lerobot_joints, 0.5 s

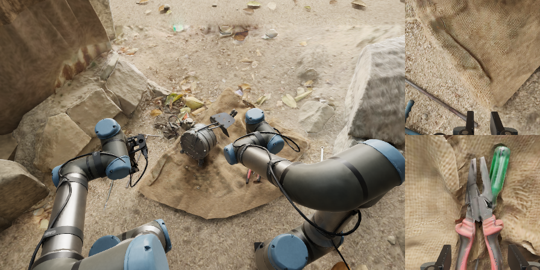R joints -66 -100 -123 -57 85 42, 438 -281 55, -11 -18 -98, -29 -93 21, 64. L joints -69 -70 -134 -65 86 90, 349 269 169, 3 -8 -100, -94 -34 0, 22. Camera -112 -24 1110, 55 0 -83, -1 -100 -1
{"right_j1.pos": -66.1, "right_j2.pos": -100.1, "right_j3.pos": -123.5, "right_j4.pos": -57.2, "right_j5.pos": 84.6, "right_j6.pos": 42.1, "right_grip.pos": 73, "left_j1.pos": -69.2, "left_j2.pos": -70.5, "left_j3.pos": -134.2, "left_j4.pos": -64.6, "left_j5.pos": 86.5, "left_j6.pos": 90.5, "left_grip.pos": 25}

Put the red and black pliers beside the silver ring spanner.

{"right_j1.pos": -66.7, "right_j2.pos": -103.0, "right_j3.pos": -125.7, "right_j4.pos": -52.0, "right_j5.pos": 84.6, "right_j6.pos": 42.0, "right_grip.pos": 73, "left_j1.pos": -69.2, "left_j2.pos": -70.5, "left_j3.pos": -134.2, "left_j4.pos": -64.6, "left_j5.pos": 86.5, "left_j6.pos": 90.5, "left_grip.pos": 25}
